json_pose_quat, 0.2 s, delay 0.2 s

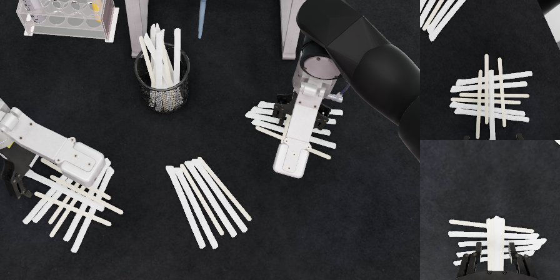R 533 -158 31, 0 0 -100, 25 97 0, 41. L 430 253 65, -5 -11 -99, -90 43 0, 71. Camera 164 -1 855, 38 -1 -93, 2 -100 2
{"right": {"position": [0.533, -0.158, 0.031], "rotation": [0.002, 0.128, 0.992, -0.002], "gripper": 0.041}, "left": {"position": [0.430, 0.253, 0.065], "rotation": [0.049, 0.532, -0.845, 0.034], "gripper": 0.071}}

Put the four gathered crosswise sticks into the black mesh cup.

{"right": {"position": [0.541, -0.160, 0.032], "rotation": [0.001, 0.128, 0.992, -0.001], "gripper": 0.042}, "left": {"position": [0.430, 0.252, 0.065]}}
